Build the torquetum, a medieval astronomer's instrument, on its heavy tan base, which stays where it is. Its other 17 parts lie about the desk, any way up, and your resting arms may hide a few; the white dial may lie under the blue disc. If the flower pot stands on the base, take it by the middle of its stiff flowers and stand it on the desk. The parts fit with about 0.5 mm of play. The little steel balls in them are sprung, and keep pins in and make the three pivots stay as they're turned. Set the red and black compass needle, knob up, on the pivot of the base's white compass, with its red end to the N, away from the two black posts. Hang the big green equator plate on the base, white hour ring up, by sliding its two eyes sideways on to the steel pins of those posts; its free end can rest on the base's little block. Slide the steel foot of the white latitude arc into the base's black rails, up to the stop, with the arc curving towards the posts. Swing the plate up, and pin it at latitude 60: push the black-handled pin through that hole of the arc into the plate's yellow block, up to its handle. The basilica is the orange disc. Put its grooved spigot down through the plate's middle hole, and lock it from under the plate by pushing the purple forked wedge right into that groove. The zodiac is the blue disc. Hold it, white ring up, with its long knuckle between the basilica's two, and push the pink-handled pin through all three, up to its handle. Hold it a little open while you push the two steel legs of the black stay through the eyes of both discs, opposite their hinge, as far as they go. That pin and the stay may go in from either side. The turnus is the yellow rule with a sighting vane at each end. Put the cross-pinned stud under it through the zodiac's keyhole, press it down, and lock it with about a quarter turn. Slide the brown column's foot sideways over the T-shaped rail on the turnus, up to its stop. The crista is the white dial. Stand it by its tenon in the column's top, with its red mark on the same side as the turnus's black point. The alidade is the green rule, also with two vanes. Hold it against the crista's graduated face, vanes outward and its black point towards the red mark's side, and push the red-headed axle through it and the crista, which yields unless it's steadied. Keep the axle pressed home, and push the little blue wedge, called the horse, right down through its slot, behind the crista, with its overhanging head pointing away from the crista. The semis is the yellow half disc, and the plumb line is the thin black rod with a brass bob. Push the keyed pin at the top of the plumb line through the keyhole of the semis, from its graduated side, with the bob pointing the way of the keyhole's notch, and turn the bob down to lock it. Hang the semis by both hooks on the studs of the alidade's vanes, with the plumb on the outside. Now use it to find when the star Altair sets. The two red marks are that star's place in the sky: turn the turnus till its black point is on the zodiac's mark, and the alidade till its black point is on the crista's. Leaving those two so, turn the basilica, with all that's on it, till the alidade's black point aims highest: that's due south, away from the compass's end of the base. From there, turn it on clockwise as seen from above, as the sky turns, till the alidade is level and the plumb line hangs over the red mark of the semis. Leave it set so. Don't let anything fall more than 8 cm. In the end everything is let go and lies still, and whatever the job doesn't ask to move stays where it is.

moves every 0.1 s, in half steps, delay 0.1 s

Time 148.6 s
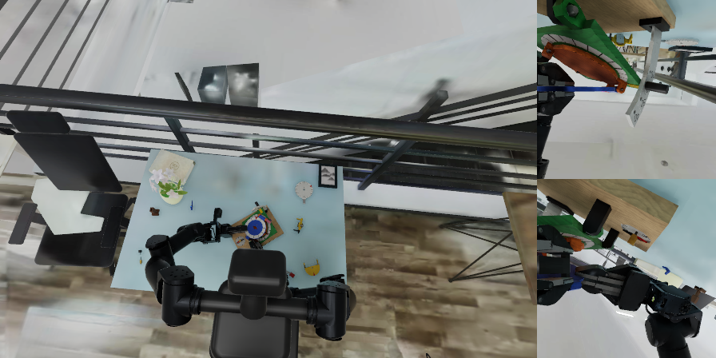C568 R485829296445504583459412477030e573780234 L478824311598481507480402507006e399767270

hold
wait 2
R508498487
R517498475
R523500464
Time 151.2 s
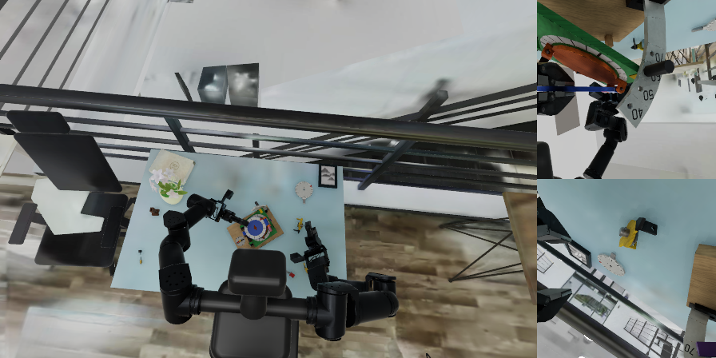C568 R559826317498544590446424536055e609754234 L479823316592497460492401490006e415760290

R608520557460554500516 L499500498498498501513
R578518544456558507521 L487500505500498500511
R551518535455558512513e472520552 L474502511
R499520520453554517518e456532562 L463504515
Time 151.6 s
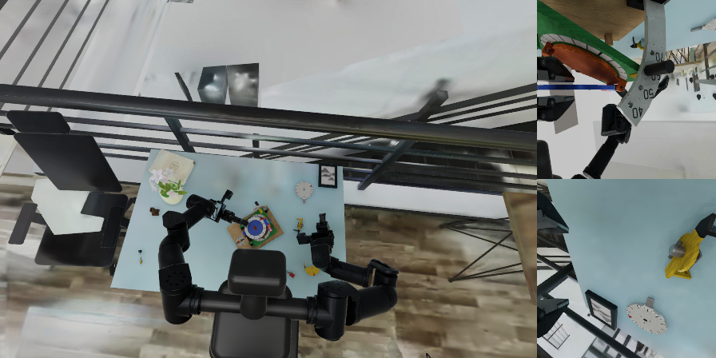C568 R582834325532573561473446580079e608753243 L478822316592496461492401491017e415760290

R466524506451554522512 L463504515
R413522501456546524508 L461474516
R386520503460540525500 L458446519
R368524500468526524500 L469440515
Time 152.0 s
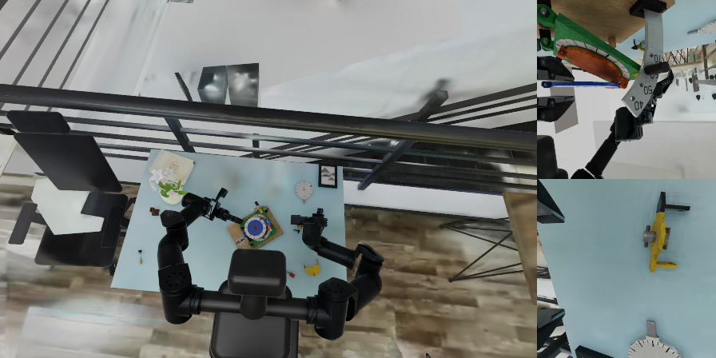C568 R573840323534593517513478597093e596760257 L471820319592496461492401491017e413758290

R374522503475520520500 L492450507
R393522502481514513500 L513468495
R408520503489508510500 L521480493
R436516500492506507500e443522508 L515490495
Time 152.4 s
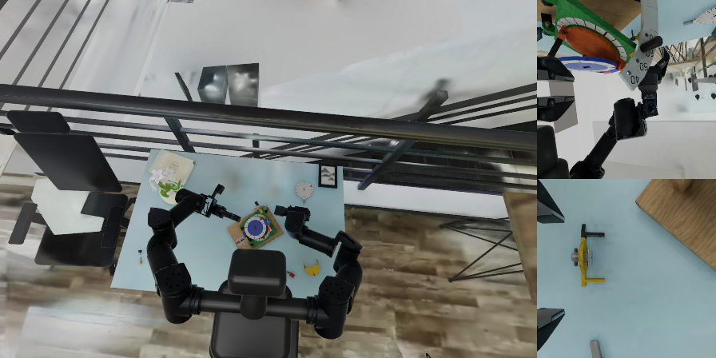C568 R550845322523597497527497596093e579765268 L470811320592497461492401490017e403753290

R455512499495504504500e458518500 L503496497
R479510495
R492504496
hold
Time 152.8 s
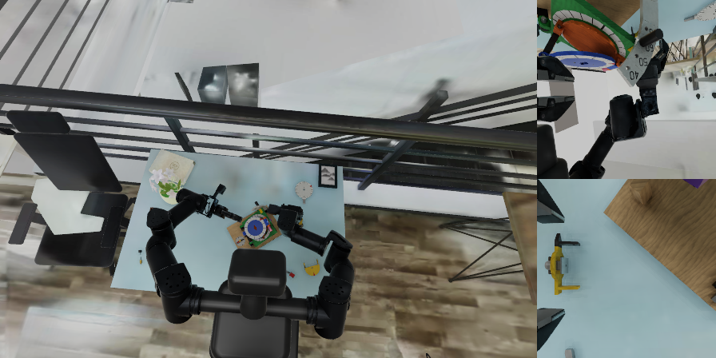C568 R542847323520598494529500596093e572768269 L471810319592496461492401490017e403752290

hold
R505516496
R507530495
R507542491
R506544494
